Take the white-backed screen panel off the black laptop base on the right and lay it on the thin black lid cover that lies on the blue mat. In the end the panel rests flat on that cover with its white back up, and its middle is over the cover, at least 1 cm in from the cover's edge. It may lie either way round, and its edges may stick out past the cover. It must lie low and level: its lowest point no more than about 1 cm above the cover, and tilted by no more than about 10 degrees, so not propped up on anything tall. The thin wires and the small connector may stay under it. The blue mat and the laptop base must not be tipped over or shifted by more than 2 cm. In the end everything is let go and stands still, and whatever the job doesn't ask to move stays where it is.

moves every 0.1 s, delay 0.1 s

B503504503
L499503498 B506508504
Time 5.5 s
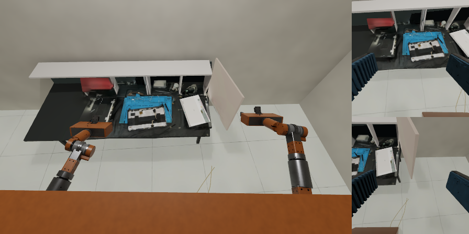C555 R603685381503568573600497500088e606646250 L403689368498563578600503500088e399648233 E500556

L499503498 B509511505
L499502498 B511514507
L499502498 B512515507
L499502498 B512515507
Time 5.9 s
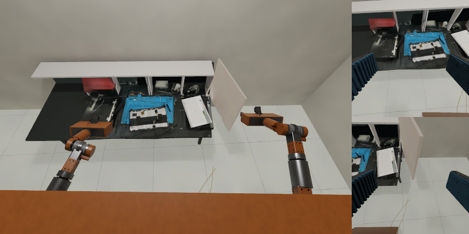C555 R603685381503568573600497500088e606646249 L403689368498563578600503500088e400648233 E500556

L499502499 B512515508
B512515508
B512514507
B512514507
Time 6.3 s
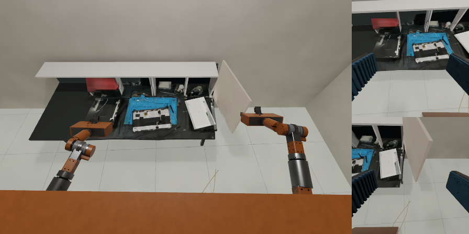C555 R603685381503568573600497500088e606646249 L403689368498563578600503500088e400648233 E500556

B512514507
B512515508
B512515507
B511515507
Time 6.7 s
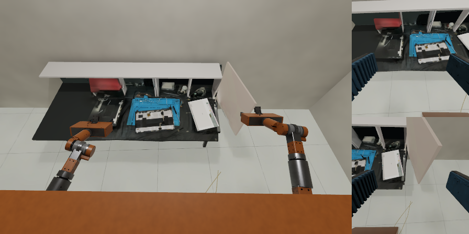C555 R603685381503568573600497500088e606646249 L403689368498563578600503500088e400648233 E500556

B511515508
B511515508
B512514507
B512514507
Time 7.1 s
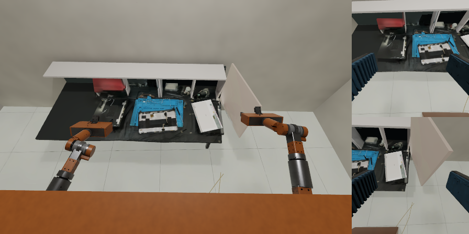C555 R603685381503568573600497500088e606646249 L403689368498563578600503500088e400648233 E500556

B512514507
B512515507
B512515508
B512515508
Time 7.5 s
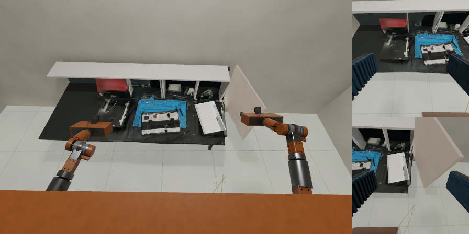C555 R603685381503568573600497500088e606646249 L403689368498563578600503500088e400648233 E500556

B512515508
B512515507
B512515507
B512514507
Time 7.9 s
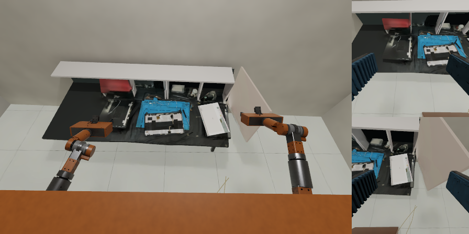C555 R603685381503568573600497500088e606646249 L403689368498563578600503500088e400648233 E500556

B512514507
B511514508
B511515508
B511515507
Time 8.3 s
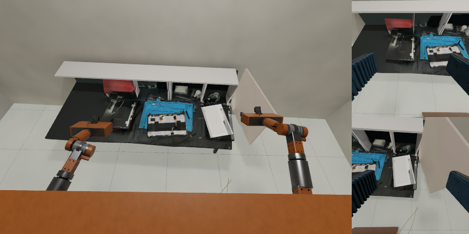C555 R603685381503568573600497500088e606646249 L403689368498563578600503500088e400648233 E500556

B512515507
B512515507
B512514508
B512514508
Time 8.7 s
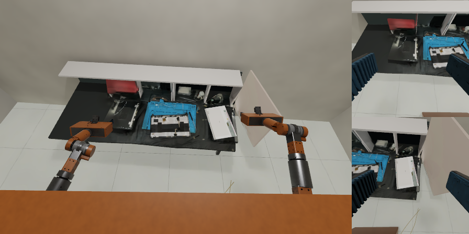C555 R603685381503568573600497500088e606646249 L403689368498563578600503500088e400648233 E500556

B512514507
B512515507
B512515507
B512515508
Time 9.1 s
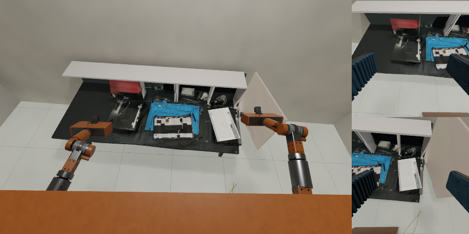C555 R603685381503568573600497500088e606646249 L403689368498563578600503500088e400648233 E500556

B512515508
B512514508
B512514507
B512514507
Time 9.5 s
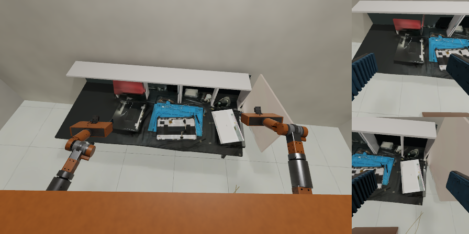C555 R603685381503568573600497500088e606646249 L403689368498563578600503500088e400648233 E500556

B512515507
B512515507
B512515507
B512515508
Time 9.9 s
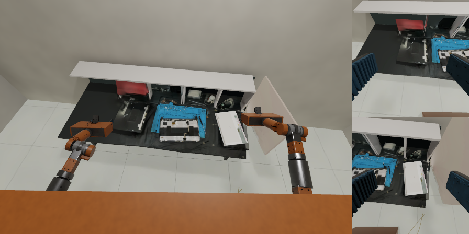C555 R603685381503568573600497500088e606646249 L403689368498563578600503500088e400648233 E500556

B511514508
B511514508
B511514507
B512515507
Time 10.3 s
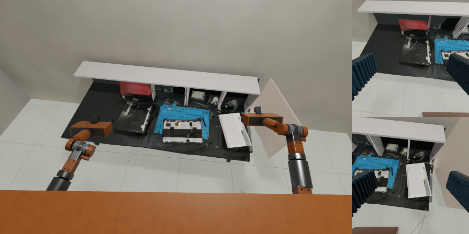C555 R603685381503568573600497500088e606646249 L403689368498563578600503500088e399648233 E500556

B512515507
B512515507
B512515508
B512514508
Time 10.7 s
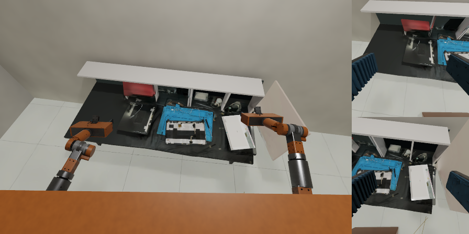C555 R603685381503568573600497500088e606646249 L403689368498563578600503500088e400648233 E500556

B512514507
B512514507
B512514507
B512515507
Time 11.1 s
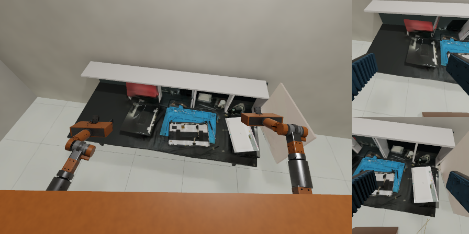C555 R603685381503568573600497500088e606646249 L403689368498563578600503500088e400648233 E500556

B512515507
B509511506
B506507504
hold
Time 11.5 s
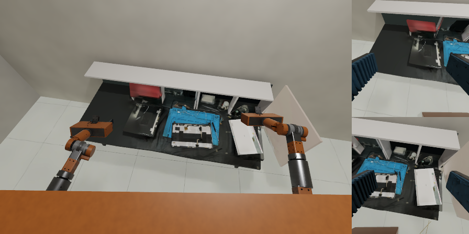C555 R603685381503568573600497500088e606646249 L403689368498563578600503500088e400648233 E500556

hold
hold
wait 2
R502500499500501502500
R504500498501502503500
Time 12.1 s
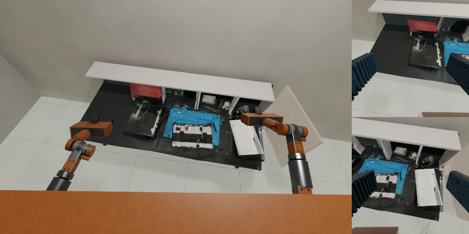C555 R603684381502568573600497499088e606646249 L403689368498563578600503500088e400648233 E500556

R510500495502503507500
R514500493503505511500
R521500490504507514500
R523500487505509518500
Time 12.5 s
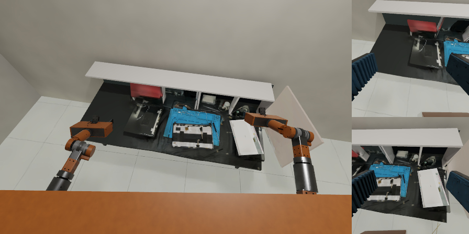C555 R608683379497564577599514493088e609646244 L403689368498563578600503500088e400648233 E500556

R529500485506510520500
R531500484506511522500
R532501483506511522500
R532501484506511522500
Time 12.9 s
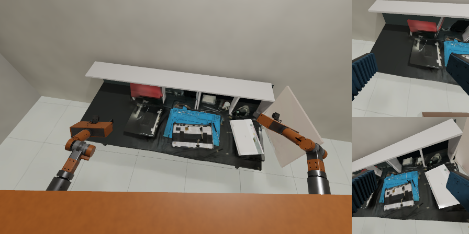C555 R618682374490555583589543482088e614646235 L403689368498563578600503500088e400648233 E500556

R532501483506511523500
R531500483506511523500
R531501483506511522500
R531500485506511522500
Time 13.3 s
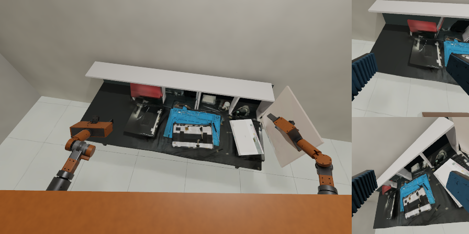C555 R632681367487542590565572475088e616645227 L403689368498563578600503500088e400648233 E500556

R530501485506511523500
R530500485506511523500
R528500485506510521500
R526499487506509520500
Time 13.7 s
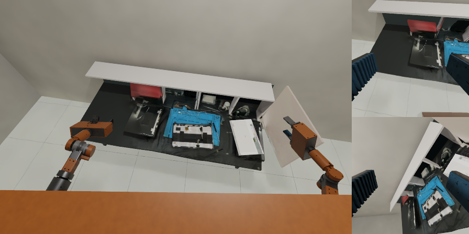C555 R645680361490529595533591475088e613646225 L403689368498563578600503500088e400648233 E500556

R521500490505508516500
R517500492503506512500
R510500494502504508500
R506500497501502505500
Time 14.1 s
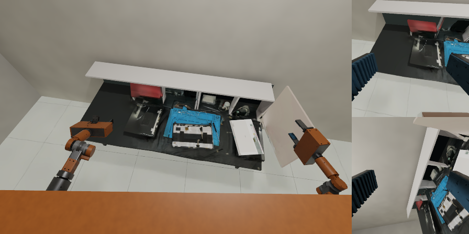C555 R653680357494522597511597479088e611646226 L403689368498563578600503500088e400648233 E500556

R503500499
hold
hold
hold
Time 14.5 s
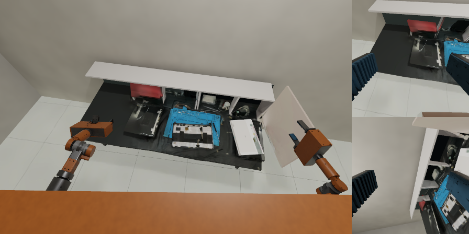C555 R654680357495521598507598479088e611647226 L403689368498563578600503500088e400649233 E500556

R499507500e498508500 L500507500e500507500
R499514500e498515500 L500514500e500514500
R500519500e499518500 L500518500e500518500
R500519500e500518500 L500518500e500518500
R500518500e499518499 L500518500e500518500
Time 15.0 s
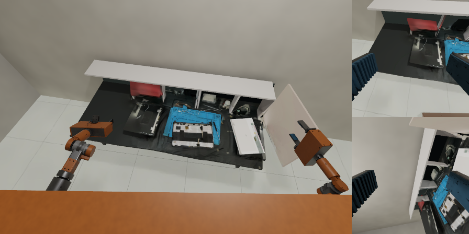C555 R654680357495521598507598479088e611646226 L403689368498563578600503500088e400648233 E500556

R500518500e499518499 L500518500e500518500
R500518500e499518499 L500518500e500518500
R500518500e500518499 L500518500e500518500
R500518500e500519499 L500518500e500519500
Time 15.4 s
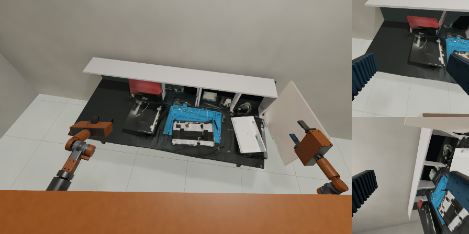C555 R655680356495521598507598479088e611646226 L403689368498563578600503500088e400648233 E500556

R500519499e499519500 L500519500e500519500
R500519500e499518500 L500519500e500518500
R500518500e500518500 L500518500e500518500
R500518500e500518499 L500518500e500518500
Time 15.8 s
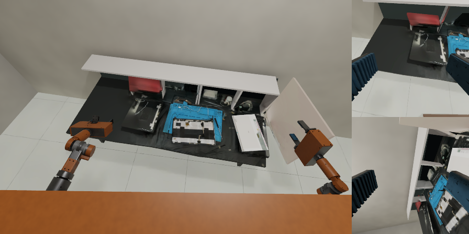C555 R655680356495521598507598479088e611646226 L403689368498563577600503500088e400648233 E500556

R500518500e500518499 L500518500e500518500
R501519500e500518500 L500518500e500518500
R500519500e499519500 L500519500e500518500
R500518500e499518499 L500519500e500518500
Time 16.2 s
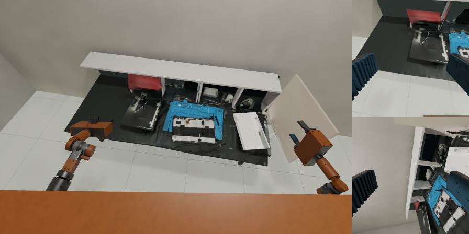C555 R654680356495521598507598479088e611646226 L403689368498563577600503500088e400648233 E500556

R500518500e500518499 L500518500e500518500
R500518500e500518499 L500518500e500518500
R500518500e499519499 L500518500e501519500
R500518500e499519500 L500519500e500519500
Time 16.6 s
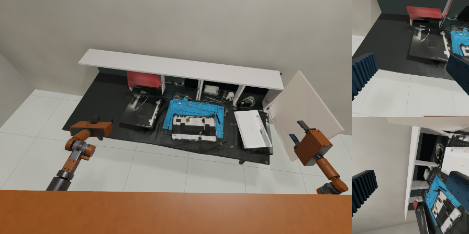C555 R654680356495521598507598479088e611646226 L403689368498563577600503500088e400648233 E500556

R500519500e500518499 L501519500e500518500
R500519500e500518499 L500518500e500518500
R501518499e500518499 L500518500e500518500
R500518500e499518500 L500518500e500518500
